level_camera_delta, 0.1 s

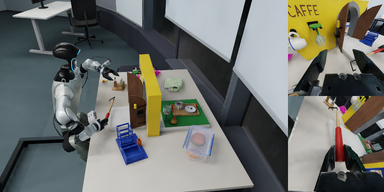R -231 839 953, 37 33 87, 79 -60 -11, 18. L -200 715 1262, 84 27 -47, -49 0 -87, 64. Camera 909, 0 57 82, 100 0 0

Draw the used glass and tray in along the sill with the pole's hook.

R508493491503504477482 L500500500500500500502
